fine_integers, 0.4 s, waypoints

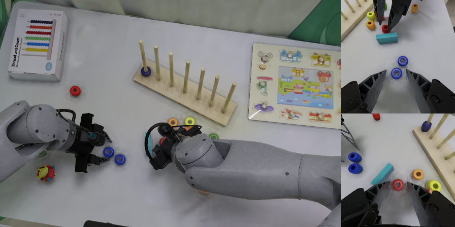R 315 13 28, 33 37 -87, 74 -67 0, 39. L 267 155 31, 6 -50 -86, -99 -11 0, 44. Camera 81 -39 1092, 28 4 -96, 16 -99 0
31534,1316,2805,-26022,-11625,-6882,3901,26683,15544,3102,20341,-18312,5526,4427

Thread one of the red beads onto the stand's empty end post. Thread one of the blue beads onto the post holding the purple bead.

31497,1358,1548,-25997,-11623,-6863,3812,26596,15528,1381,20361,-18282,5495,4394
